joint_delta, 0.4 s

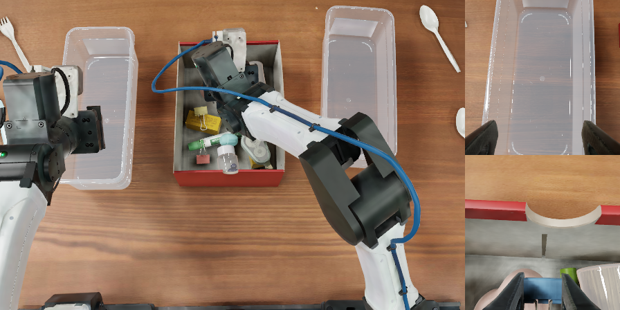R joints 37 126 82 -4 23 23, 480 10 55, 72 4 -69, 5 -100 0, 24. L joints 1 71 53 -37 0 1, 325 259 177, 58 2 -81, 3 -100 0, 60. Camera 26 10 906, 31 0 -95, -1 -100 0

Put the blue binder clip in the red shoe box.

R499512490516498499512 L500500500500500500501
